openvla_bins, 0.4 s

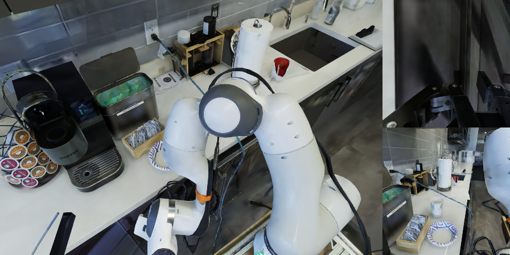R -129 337 942, -15 -5 99, 43 90 11, 27. Camera 1021, 0 -63 -77

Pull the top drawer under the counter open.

132 132 125 128 128 128 1
